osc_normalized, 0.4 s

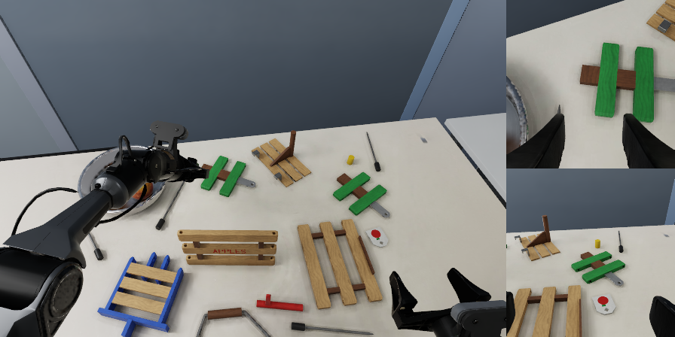R 196 -309 192, 98 1 -17, -1 -100 -8, 100. L 540 117 138, 64 -27 -72, -36 -93 2, 44. Camera 0 7 746, 65 -7 -76, -10 -99 0

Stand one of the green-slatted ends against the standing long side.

[0.000, 0.000, 0.000, 0.000, 0.000, 0.000, -1.00, 0.106, -0.064, -0.249, 0.060, 0.089, -0.061, 0.14]
